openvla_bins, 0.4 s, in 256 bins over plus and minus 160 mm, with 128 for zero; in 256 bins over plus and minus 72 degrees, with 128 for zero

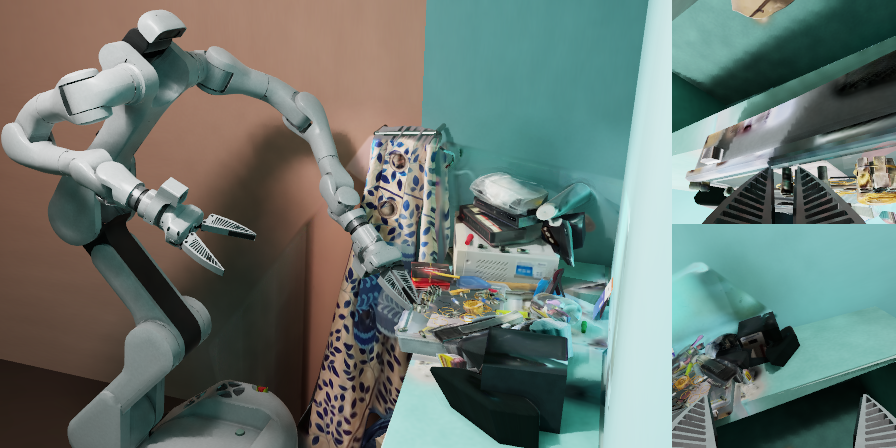R -219 63 1624, 87 47 -16, -43 55 -71, 119. L 191 202 1896, 51 76 -40, 78 -21 59, 17. Camera 916, 0 -94 -34

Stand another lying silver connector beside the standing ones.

128 128 128 128 128 128 252 118 106 122 128 124 134 76
